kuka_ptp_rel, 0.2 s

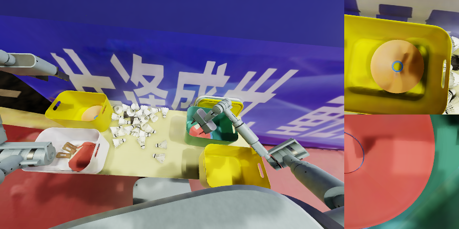R joints 141 -61 -123 -86 41 92 -88, 502 -314 66, 14 8 -99, 89 42 16, 88. L joints -150 -81 102 -104 -15 112 -11, 711 428 434, 51 -6 -86, -12 -99 0, 88. Base. Head -11 58. Camera 170 -13 850, 51 -15 -85, -18 -98 6

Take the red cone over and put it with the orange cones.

R: PTP_REL {A1 -0.59, A2 0.40, A3 -1.52, A4 1.76, A5 0.21, A6 -2.29, A7 0.00}
